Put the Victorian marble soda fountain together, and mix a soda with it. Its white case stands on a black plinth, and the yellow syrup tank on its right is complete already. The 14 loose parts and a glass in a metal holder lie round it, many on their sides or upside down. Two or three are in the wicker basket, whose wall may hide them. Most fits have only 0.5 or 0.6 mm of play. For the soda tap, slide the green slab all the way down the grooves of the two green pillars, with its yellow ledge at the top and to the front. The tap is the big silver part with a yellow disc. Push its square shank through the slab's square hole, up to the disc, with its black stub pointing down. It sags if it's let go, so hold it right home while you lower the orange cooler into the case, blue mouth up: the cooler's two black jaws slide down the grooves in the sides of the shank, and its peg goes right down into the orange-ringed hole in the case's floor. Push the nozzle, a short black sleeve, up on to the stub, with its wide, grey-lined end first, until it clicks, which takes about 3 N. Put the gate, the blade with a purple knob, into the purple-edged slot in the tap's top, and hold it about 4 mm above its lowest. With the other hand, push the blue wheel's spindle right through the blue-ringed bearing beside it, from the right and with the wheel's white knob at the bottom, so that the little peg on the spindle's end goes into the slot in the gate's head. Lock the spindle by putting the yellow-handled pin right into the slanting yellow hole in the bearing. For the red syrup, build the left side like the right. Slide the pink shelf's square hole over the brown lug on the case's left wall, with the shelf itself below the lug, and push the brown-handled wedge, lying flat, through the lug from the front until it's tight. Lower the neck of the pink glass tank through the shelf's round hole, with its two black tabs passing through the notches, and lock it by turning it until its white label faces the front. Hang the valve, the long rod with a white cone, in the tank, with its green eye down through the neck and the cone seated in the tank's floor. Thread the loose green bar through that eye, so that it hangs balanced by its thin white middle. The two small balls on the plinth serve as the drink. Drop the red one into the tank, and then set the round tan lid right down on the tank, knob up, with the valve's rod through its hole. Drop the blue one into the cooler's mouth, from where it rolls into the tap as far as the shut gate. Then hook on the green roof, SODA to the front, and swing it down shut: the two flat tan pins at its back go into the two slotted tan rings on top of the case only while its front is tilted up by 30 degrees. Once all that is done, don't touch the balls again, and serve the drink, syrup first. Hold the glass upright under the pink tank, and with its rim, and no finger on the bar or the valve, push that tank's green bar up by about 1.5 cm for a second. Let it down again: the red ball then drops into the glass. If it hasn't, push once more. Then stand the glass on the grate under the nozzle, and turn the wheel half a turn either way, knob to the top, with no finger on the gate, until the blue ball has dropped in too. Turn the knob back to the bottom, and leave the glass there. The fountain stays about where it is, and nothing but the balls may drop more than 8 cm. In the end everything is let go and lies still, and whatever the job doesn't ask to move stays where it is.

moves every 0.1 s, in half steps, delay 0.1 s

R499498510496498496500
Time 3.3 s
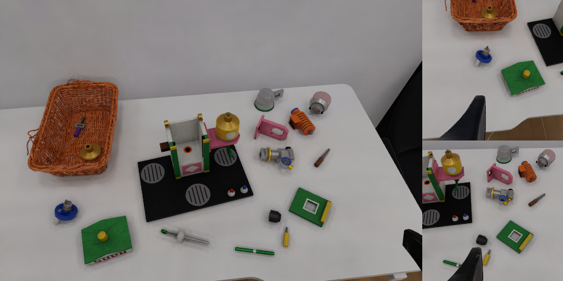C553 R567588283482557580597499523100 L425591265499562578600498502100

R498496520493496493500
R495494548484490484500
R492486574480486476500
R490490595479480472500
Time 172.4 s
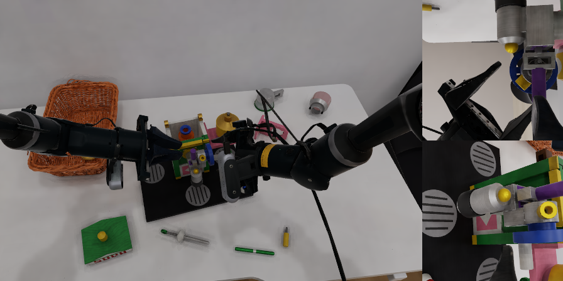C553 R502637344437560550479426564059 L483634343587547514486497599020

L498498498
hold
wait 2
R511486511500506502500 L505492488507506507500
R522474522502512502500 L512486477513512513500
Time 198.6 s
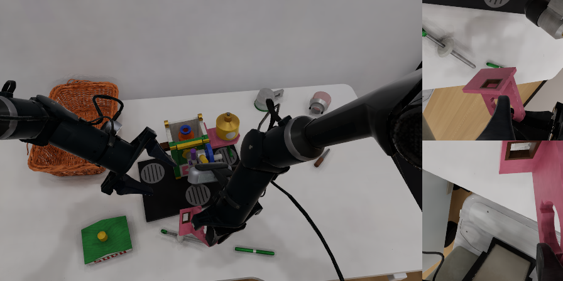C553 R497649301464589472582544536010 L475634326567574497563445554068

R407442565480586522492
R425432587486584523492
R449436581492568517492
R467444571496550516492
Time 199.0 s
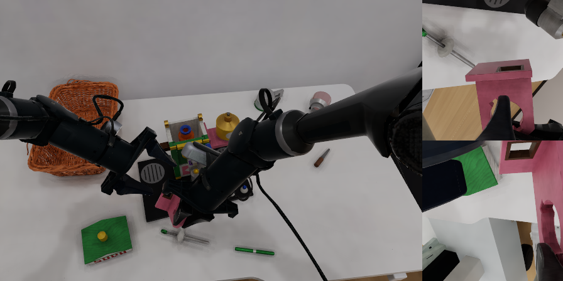C553 R483641308445582483583554491010 L475634326567574497563445554068

R483468547499530508492
R489486527502514504492
R492494515504508502492
R493496513504504502492
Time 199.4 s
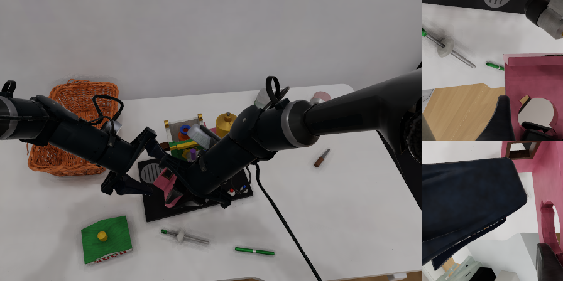C553 R480636314440579490579557477010 L475634326567574497563445554068

R495496512
R495498510
R495498510
R495498508
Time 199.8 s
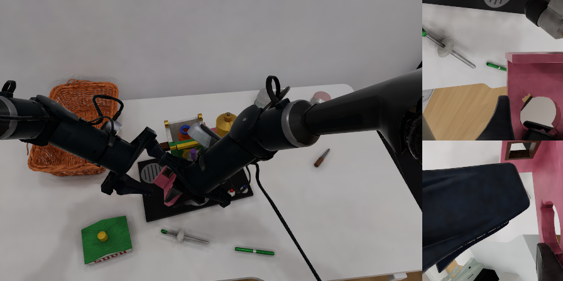C553 R480635315439579492578558476010 L475634326567574497563445554068

R498500504
hold
hold
hold
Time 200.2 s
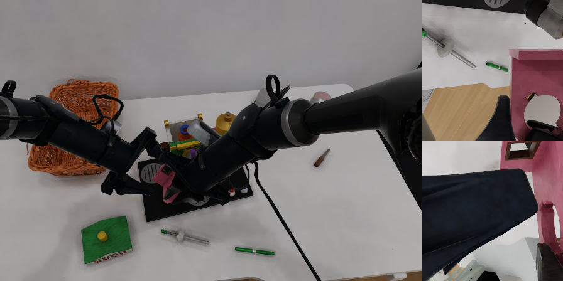C553 R479635316438578493577559477010 L475634326567574497563445554068

hold
L504504500
L508506501
L516514502
L520518502
L522518504500500500500
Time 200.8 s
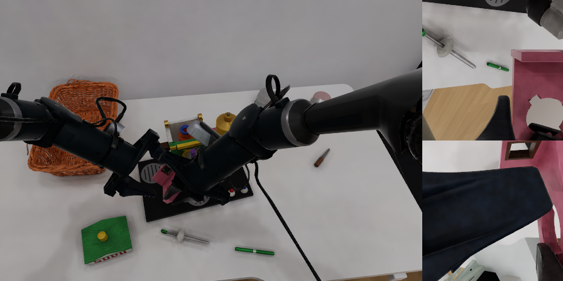C553 R479635316438578493577559477010 L477636325567574496564445554068

L514512503
L512508505
L511506507
L513508507
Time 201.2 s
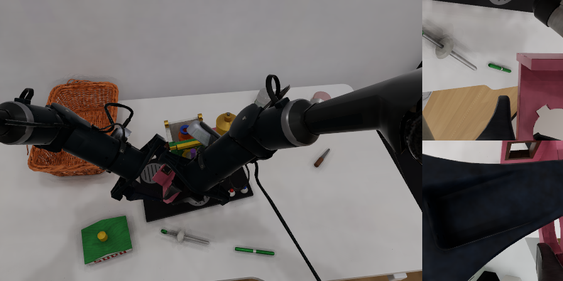C553 R479635316438578493577559477010 L479639325567574495564446555068

L513508507
L511506509
L509504509
L505500511
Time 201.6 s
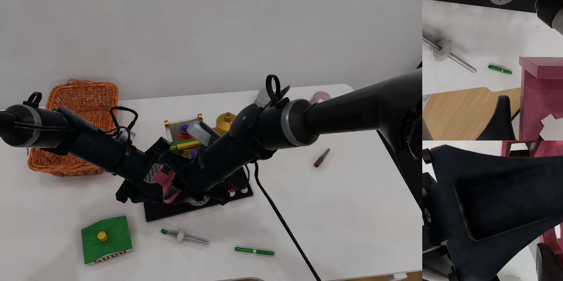C553 R479635316438578493577559477010 L481640324567574495564446555068

L503498510
L503496510
L503496510
L503496510
L501496510
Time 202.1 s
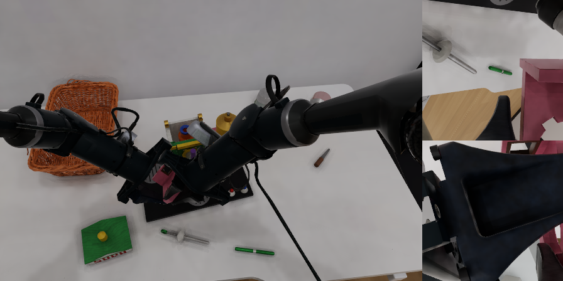C553 R480635316438578493577559477010 L481641324567574495564446555068

L501496508
L500498504
hold
hold
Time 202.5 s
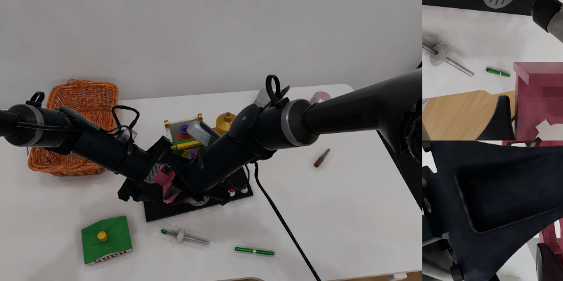C553 R480635316438578493577559477010 L481641325567574496564445554068

L500500500500500500460
L500500500500500500460
L500500500500500500460
L500500500500500500460
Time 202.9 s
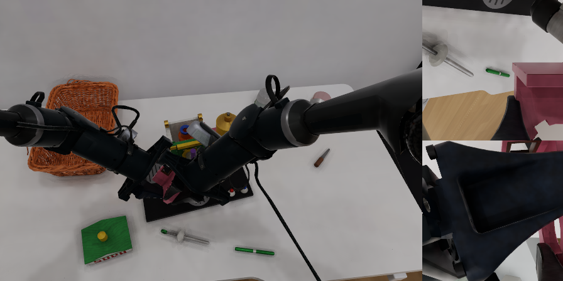C553 R479635316438578493578559477010 L481640326567574496564445554056

L500500500500500500460
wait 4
R500500500500500500514
R498500498500500500510
R506492501500500500507
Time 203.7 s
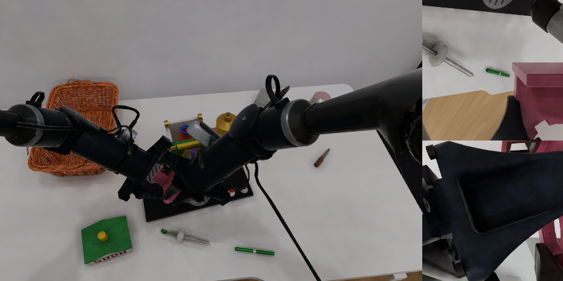C553 R479635316438578493578559477016 L481641326567574496564445554056

R512486503
R524472504
R532458503
R530460497
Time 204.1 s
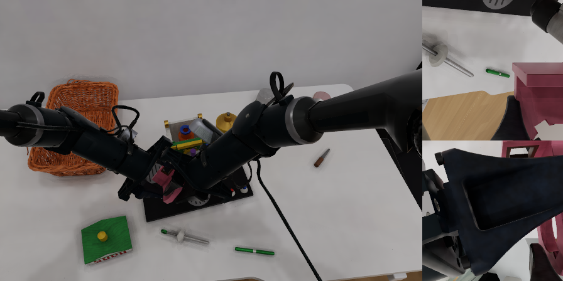C553 R481633317438578494577559476020 L481641326567574496564445554056

R525468495
R517482492
R509490491
R507494491
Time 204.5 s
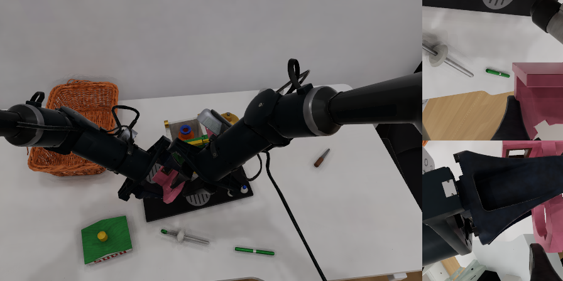C553 R484629318438578494577559477020 L481641326567574496564445554056

R505496490
R505496492
R503494492
R503494494
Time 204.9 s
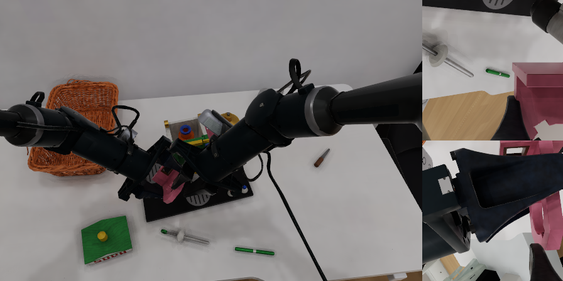C553 R485628317438578494577559477020 L481641326567574496564445554056

R502498496
hold
hold
hold
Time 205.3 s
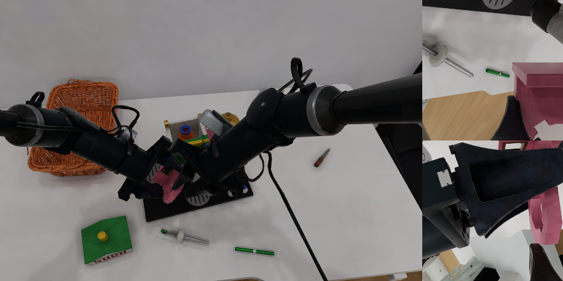C553 R485628317438578493577559477020 L481641326567574496564445554056

hold
R498500500 L489492493506508503490
L479486488512516503490
R506510499503508494500 L458480482527536509490
R514522499505514486500 L442478476539554512490
R533544511521526476500 L435492489547566515490
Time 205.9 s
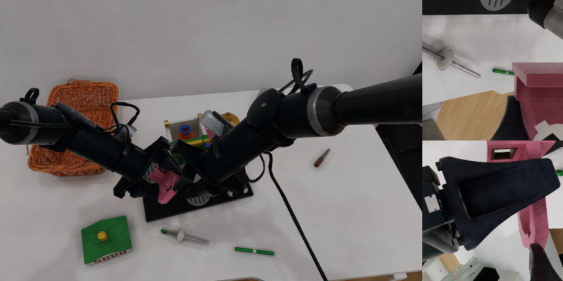C553 R486629316439579493578558475020 L478639325565576496571442541056

R544558521534536467500 L437506504549570515490
R536560538545536474500 L445522527550574517490
R523554553552534483500 L451532543550574517490
R506540559549526495500 L456546554548574519490
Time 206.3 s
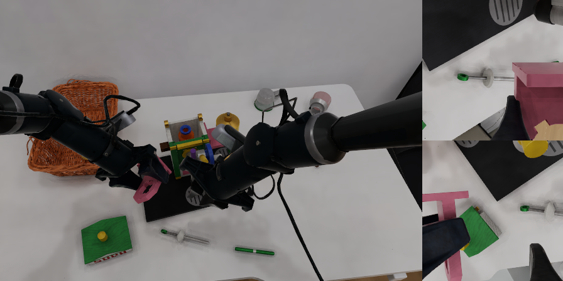C553 R492638318453587516582549471020 L469640327556583495582444494056

R495528544534518505500 L468534535531552513490
R482524540531516515500 L470536539531552515490
R475518530526510521500 L471538549534558518490
R471514523522508520500 L469546563542570520490
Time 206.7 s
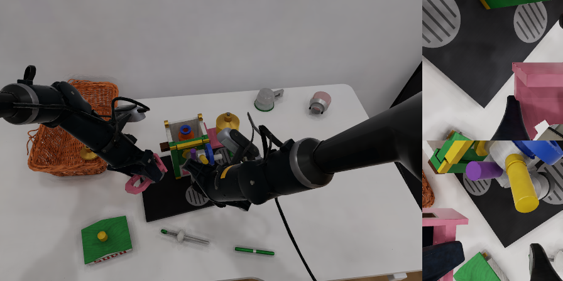C553 R493643325456581538578555472020 L464647334548588495578455456056

R478506514512504515500 L473542566544574523490
R485502507507502509500 L479538564546576525490
R492502501 L486522561545574527490
R494504499 L490510561545570527490
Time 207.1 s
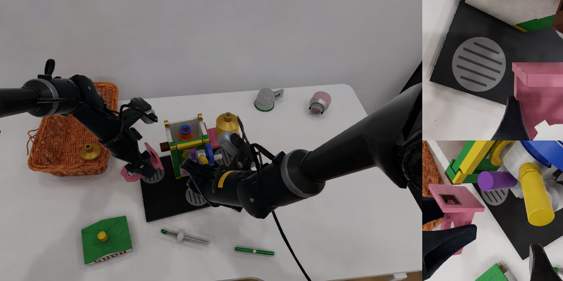C553 R490644328452576545573563473020 L460654345537593499555478420056

R496504500 L493500550538554522490
R494504499 L496494538528540517490
R496504500 L496496524517522510490
L497498514510510505490
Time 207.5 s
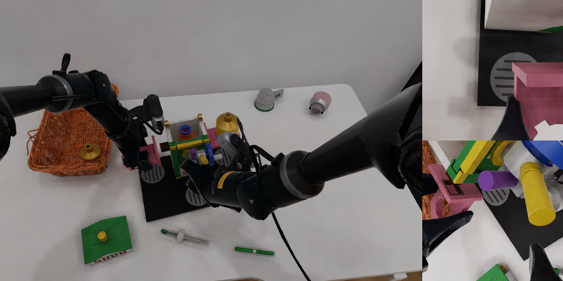C553 R490644328452575545573563473020 L459654351528596507530498405056

L497498510506504503490
L495500508
L497500508
L497500508
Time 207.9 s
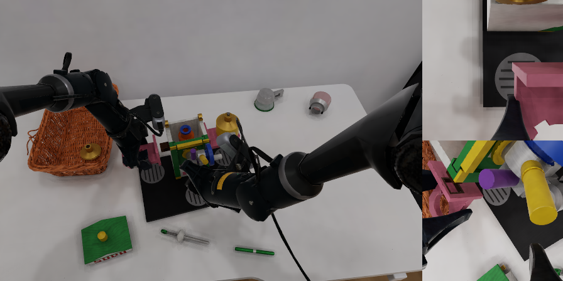C553 R490645328451575545573563474020 L459654352527596507527500404056

L497500506
L498498504
hold
hold
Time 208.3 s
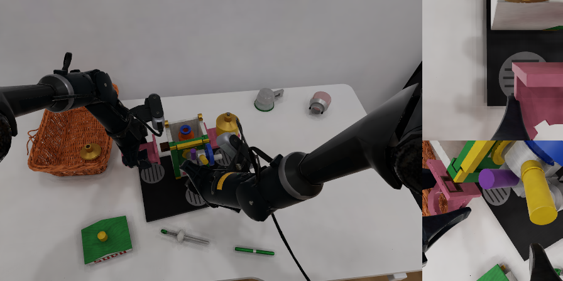C553 R490645328451575545573563474020 L459654353527596509526501404056

hold
L504498504
L509498507
L510500505
L508502499
L505504494
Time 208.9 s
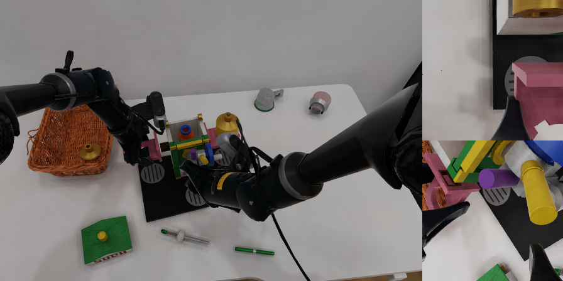C553 R490645328451575545573563474020 L460654354527596510526503403056

L505504494
L504502496
L504500496
L504500496
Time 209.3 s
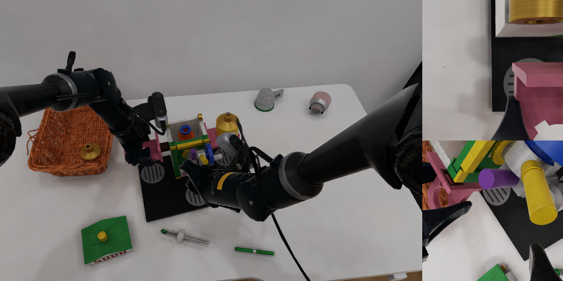C553 R490645328451575545573563474020 L460654354527596510526503403056

L504502498
L506502499
L506502497
L509500495
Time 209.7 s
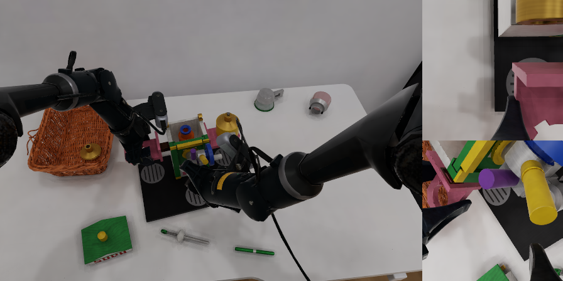C553 R490645328451575545573563474020 L460654355526596510525504403056

L511500495
L511500495
L511500495
L509500495
L509500495
L509500495
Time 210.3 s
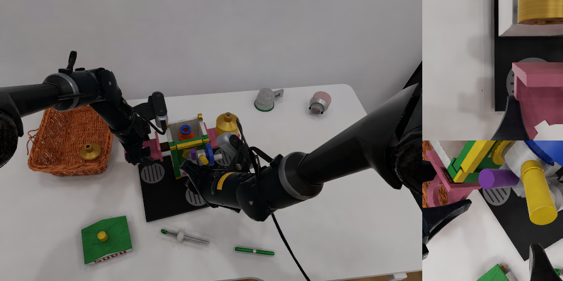C553 R490645328451575545573563474020 L460654355526596510526503403056

L509500495
L508500497
L508500497
L508500497
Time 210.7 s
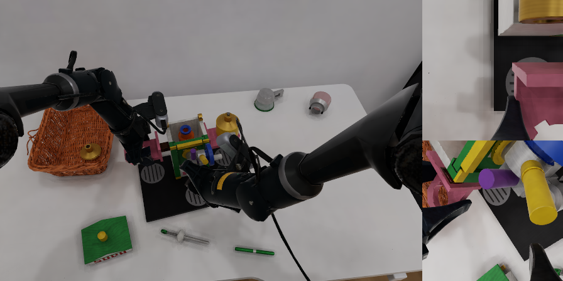C553 R490645328451575545573563474020 L460654355526596510526503404056

L502500496
L496500498498498498490
L492500497
L488500495
L483500492
L483500492
L483500494
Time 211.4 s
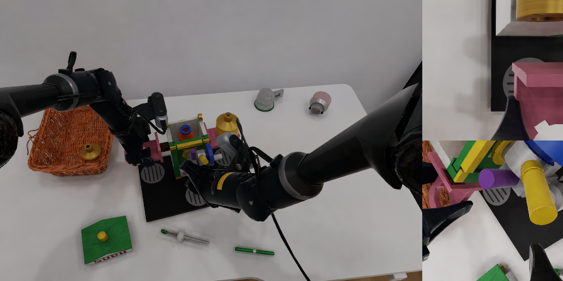C553 R490645328451575545573563474020 L460655354527596509527501404056

L480496500
L480496502
L480494502
L479494504
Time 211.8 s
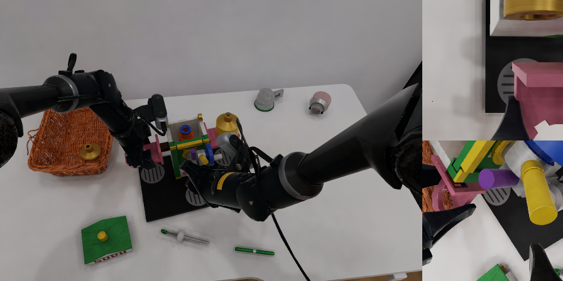C553 R490645328451575545573563474020 L460655353527596508527500404056

L479496504
L485498505
L490500503
L496502502
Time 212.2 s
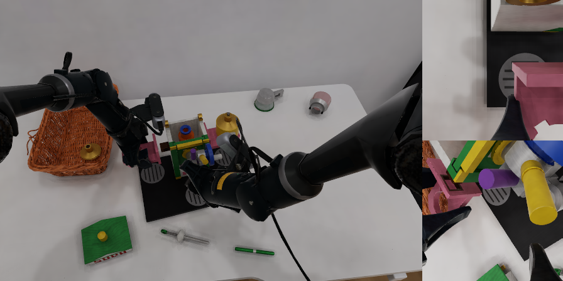C553 R490645328451575545573563474020 L459654353527596508527500404056

hold
hold
hold
hold
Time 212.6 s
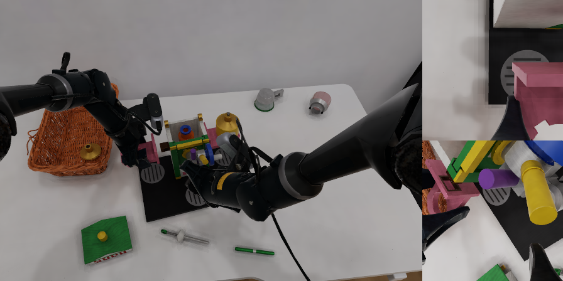C553 R490645328451575545573563474020 L458655353527596508528501404056

L506500499
L512498497502502500490
L512498497
L512498497
L508500499
L506500499
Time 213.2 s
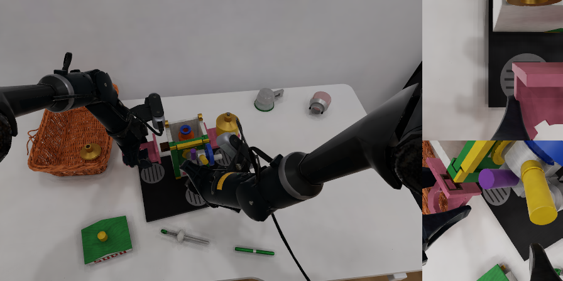C553 R490645328451575545573563474020 L459654353527596509527502404056

L504500498
L504500498
hold
hold
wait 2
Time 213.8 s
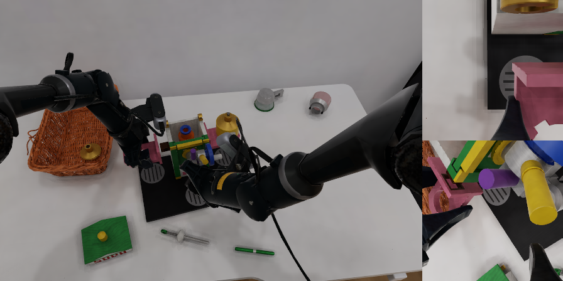C553 R490645328451575545573563474020 L460654353527596509527502404056

hold
L504500502
L508502505
L508502503
L506500501
L504500500
L502498502
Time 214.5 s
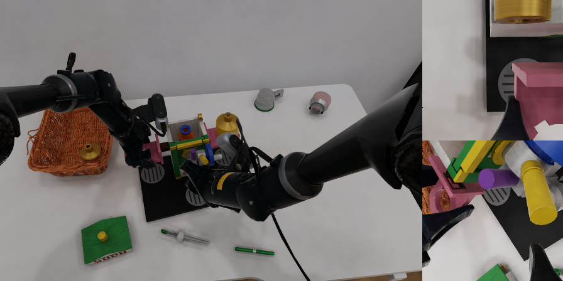C553 R490645328451575545573563474020 L460654353527596509526502403056

L502498504
L499498506
L499498508
L499500508
L501504506
L504506504
L506506501
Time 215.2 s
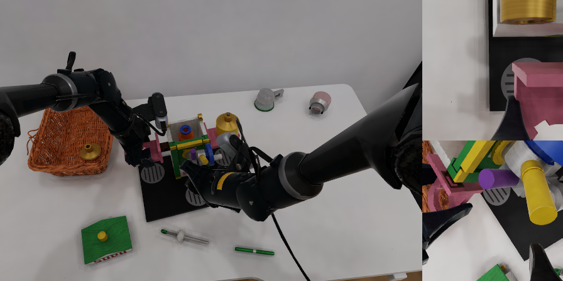C553 R490645328451575545573563474020 L460654354526596510526503403056

L506504497
L506502497
L506500497
L506498501
L504498502
L504500504
L503502508
L508504505
L510508503
L510504499
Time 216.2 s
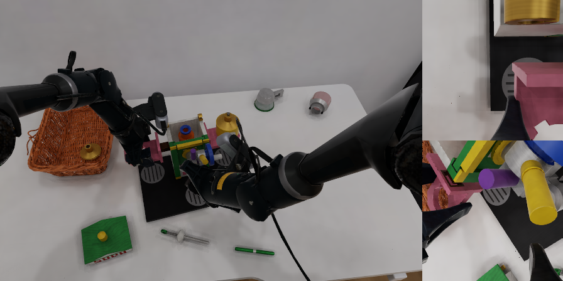C553 R490645328451575545573563474020 L460654354526596510526503403056

L512502499
L510502501
L510502501
L510502501
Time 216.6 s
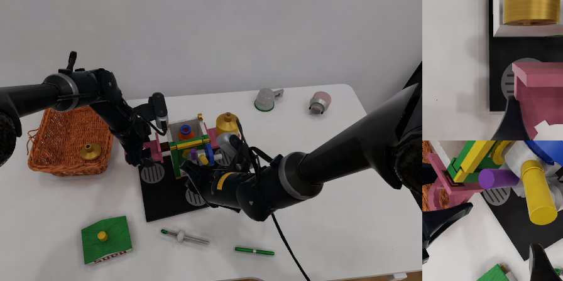C553 R490645328451575545573563474020 L460654354526596509526502404056

L510502501
L510502501
L510500501
L508500501
L504500498
hold
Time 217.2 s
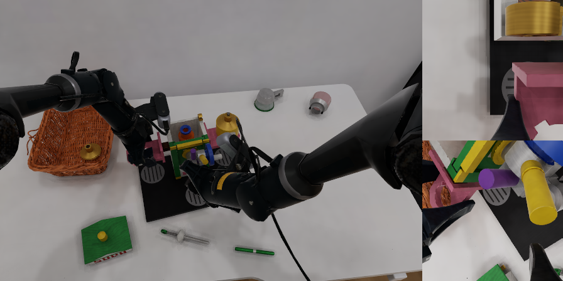C553 R490645328451575545573563474020 L461654354526596510526503404056

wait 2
L502500500
L504500500
L510500503
L516500504
L512500501
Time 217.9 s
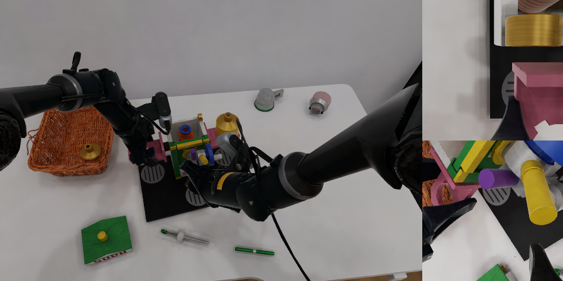C553 R490645328451575545573563474020 L463654354527596510527503404056

L510500501
L512500501496500500490
L510500501
L506500499
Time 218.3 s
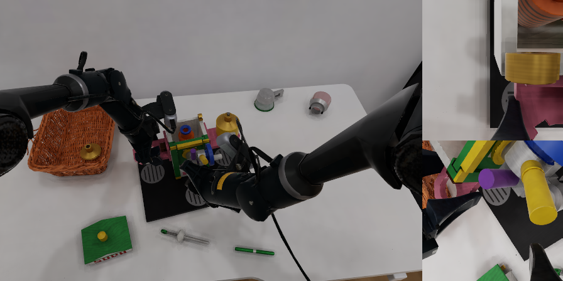C553 R490645328451575545573563474020 L465654355527596510527502404056

L506500499
L506498499
L506498499
L506500499
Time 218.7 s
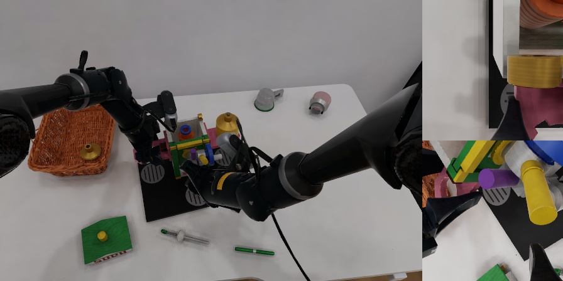C553 R490645328451575545573563474020 L465654355527596509527501404056

L506498501
L506500501
L506500501
L506500501
L504500498
